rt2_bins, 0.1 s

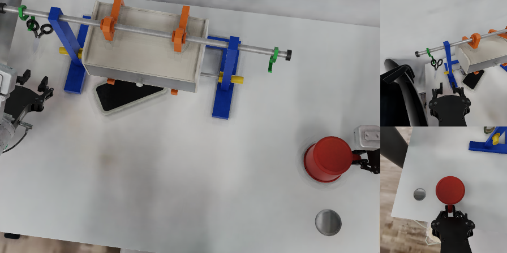R 380 -317 66, -8 49 -87, 99 14 -1, 14. L 431 374 159, 86 -12 -49, -20 -97 -12, 31. Camera 129 14 1100, 25 3 -97, 13 -99 0

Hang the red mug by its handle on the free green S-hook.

0 129 132 130 127 118 137 255 128 128 128 128 128 128 141
